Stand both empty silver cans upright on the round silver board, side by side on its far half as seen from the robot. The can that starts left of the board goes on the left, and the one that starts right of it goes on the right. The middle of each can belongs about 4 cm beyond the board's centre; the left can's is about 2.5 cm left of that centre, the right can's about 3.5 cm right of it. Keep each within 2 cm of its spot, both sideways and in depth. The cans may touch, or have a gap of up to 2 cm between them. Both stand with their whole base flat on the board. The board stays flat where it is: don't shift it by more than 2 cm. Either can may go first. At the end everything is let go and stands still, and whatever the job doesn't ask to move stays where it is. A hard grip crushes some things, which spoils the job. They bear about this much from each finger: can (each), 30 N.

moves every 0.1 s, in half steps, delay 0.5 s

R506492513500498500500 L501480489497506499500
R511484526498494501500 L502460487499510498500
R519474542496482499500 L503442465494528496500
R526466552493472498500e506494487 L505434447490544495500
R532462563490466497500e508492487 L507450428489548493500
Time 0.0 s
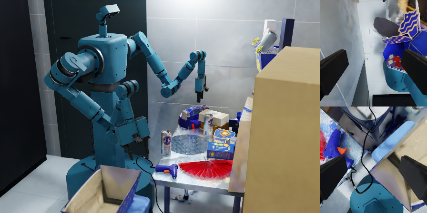C520 R481684587525596488414517452072e446676627 L566683781500600500469500405073e523664800

R532462567489462498500 L507470417489548493500
R536464579490460497500 L504488412489550493500e517480500
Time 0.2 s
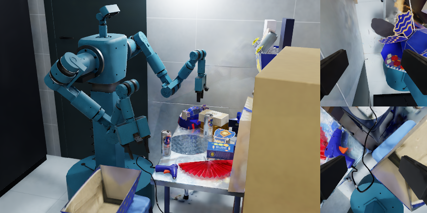C520 R482682589526596488415517451072e447675628 L566680779500600499466499406073e525662799

R539468582490460497500 L505496410489550493500e518482509
R539478584489460499500e510490509 L504502414491548492500
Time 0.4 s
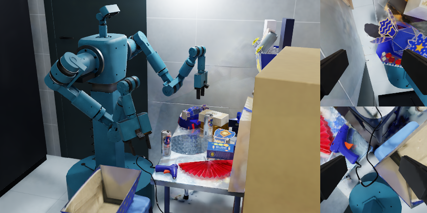C520 R485678595528595489420517442072e448674628 L566673773501600494450496414073e528658796

R540484586489460499500e504494501 L506504411489548493500
R538494580489460498500 L506506411489550493500
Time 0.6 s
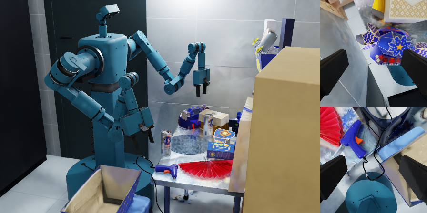C520 R488674602530595489429515431073e450672629 L567669764503599489434493425073e530655794

R539502582490460497500 L506506413491548492500
R538506586491460499500 L506506411492548494500
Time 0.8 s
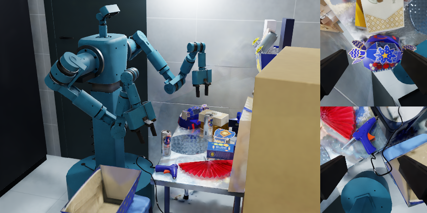C520 R494670613534594491443513419073e453670632 L567668750503598481417492444073e531653793

R536508587491460499500e498500494 L506506411490550495500
R532508574491466499500e503498478 L506506413489548493500
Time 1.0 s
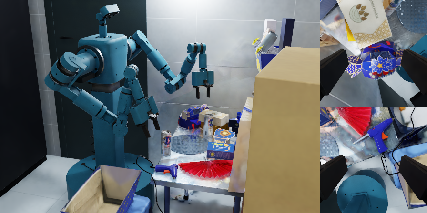C520 R497668619535593492452510413073e453669633 L568668742503597477410492457073e532652792

R526508557491472499500 L506506418491546492500
R520506546493478498500 L504504437494534496500
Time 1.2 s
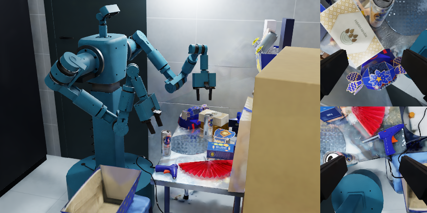C520 R502667628538592494466508406073e453669635 L568668732501596472403494476073e533650790

R514506533496484499500e507494477 L504504456495524498500
R506504517498492501500e508496474 L504506482499512498500
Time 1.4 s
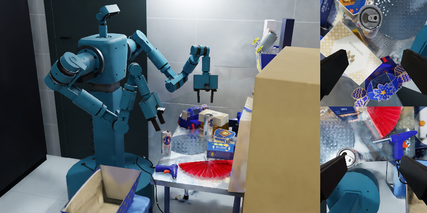C520 R507668640540592498484505401073e453668635 L569668719496594467400496500073e535646787

L503506503
R500504500 L503504508
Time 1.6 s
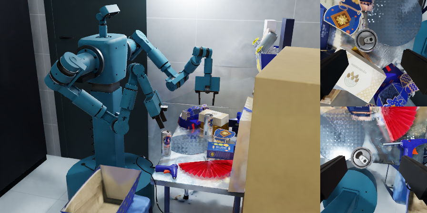C520 R509668644540592499491503400073e453668635 L569669712494593464401499514073e536644784

R500504500 L504506507
R498504501 L504506507
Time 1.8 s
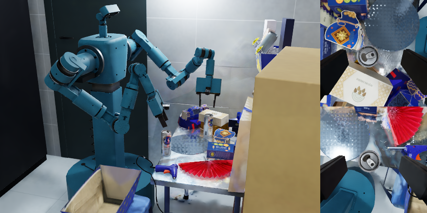C520 R510669649541591500497502400073e454668634 L569668706491592462403501524073e536641782

L503506508
L501504504
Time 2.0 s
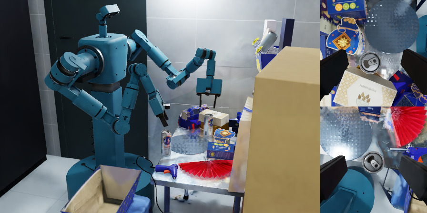C520 R511669648541591500498501400073e455667632 L569668705491592462403501526073e536640781

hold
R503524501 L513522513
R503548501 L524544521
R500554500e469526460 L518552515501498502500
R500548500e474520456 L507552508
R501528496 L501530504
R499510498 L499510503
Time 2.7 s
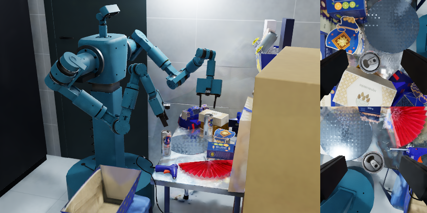C520 R511670649541591500498501400073e453669631 L570670706491592463403501526073e536641782

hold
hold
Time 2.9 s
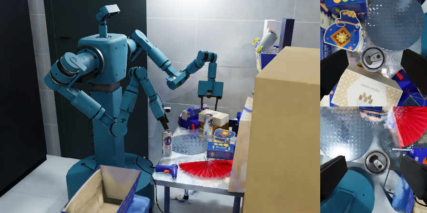C520 R511676650541591501498501400073e450671628 L572675708491592463403500525073e536643784

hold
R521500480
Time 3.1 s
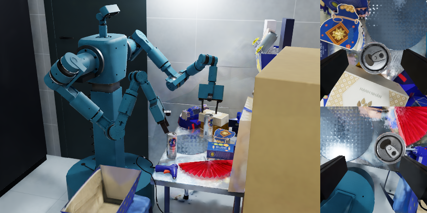C520 R512679649541591500498501400073e449672626 L572679709490592463403500525073e535644785

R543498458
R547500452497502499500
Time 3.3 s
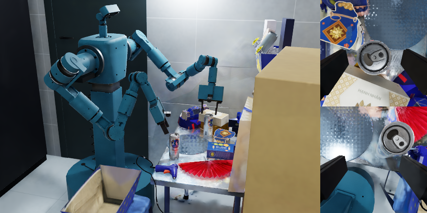C520 R512679649541591500498501400073e448673625 L572679709490592463403500525073e535645785

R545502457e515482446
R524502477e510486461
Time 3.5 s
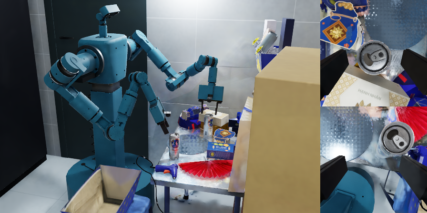C520 R512680648541591500498501400073e448672625 L572679709490592463403500524073e535645785

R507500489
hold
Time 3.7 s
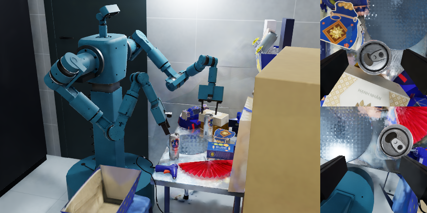C520 R516680645541591500499501400073e449672622 L572679709490592463403500524073e535645785

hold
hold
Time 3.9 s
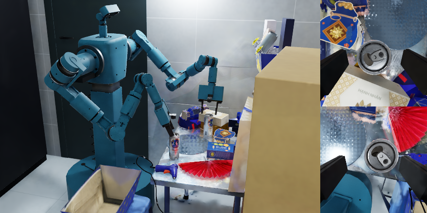C520 R521680641541591500498501400073e451670618 L572680709490592463403500524073e535645785

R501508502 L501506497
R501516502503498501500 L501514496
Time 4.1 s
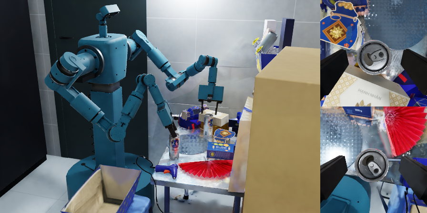C520 R522680639541591499497500400073e452669615 L572680709490592463403500524073e535645785

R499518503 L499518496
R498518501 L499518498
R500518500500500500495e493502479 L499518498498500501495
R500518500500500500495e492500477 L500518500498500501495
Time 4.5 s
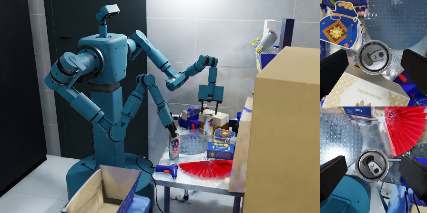C520 R522680640541591499498500400073e451669615 L573680708491592463403500524073e535645785

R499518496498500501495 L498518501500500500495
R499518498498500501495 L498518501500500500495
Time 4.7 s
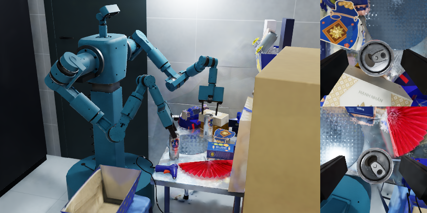C520 R522682640541591500499501400073e450670615 L573682708491592463403500524073e535646785

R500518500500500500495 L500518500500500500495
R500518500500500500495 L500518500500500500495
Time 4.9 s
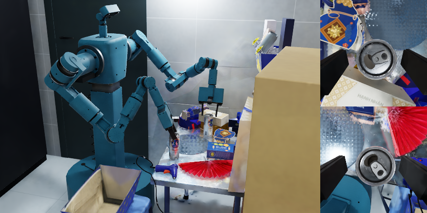C520 R522684640541591501498501400070e449670613 L573684708491592462403500525070e534647785

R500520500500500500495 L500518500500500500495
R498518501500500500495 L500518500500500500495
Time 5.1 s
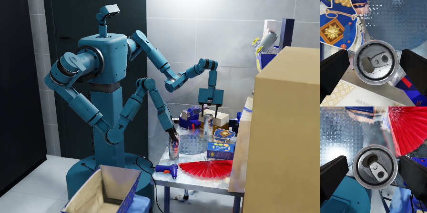C520 R522685640541591500499501400068e449671612 L573685708491592462403500524069e534648785

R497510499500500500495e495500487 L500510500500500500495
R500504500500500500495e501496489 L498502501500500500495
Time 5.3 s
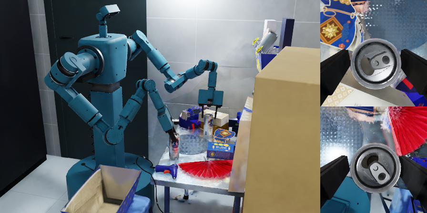C520 R522687640541591500498501400065e448672612 L573687708491592462403500524066e533649786

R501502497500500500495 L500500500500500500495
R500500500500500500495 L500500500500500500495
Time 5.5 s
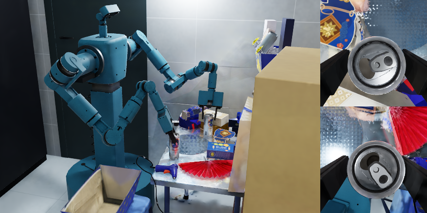C520 R522689640541591500498501400062e446672611 L573689708491592462403500524063e533649786

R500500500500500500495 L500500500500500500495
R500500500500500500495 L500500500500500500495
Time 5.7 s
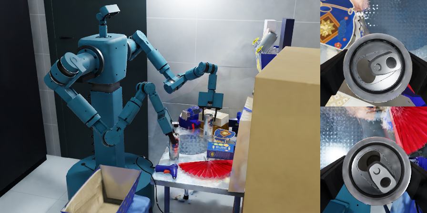C520 R522691640541591500498501400059e446673611 L573690708491592462403500524060e532650786

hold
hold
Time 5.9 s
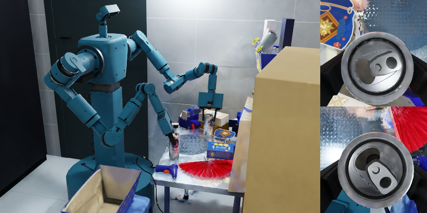C520 R522691640541591500498501400056e445673610 L572690708491592462403500524058e532650786

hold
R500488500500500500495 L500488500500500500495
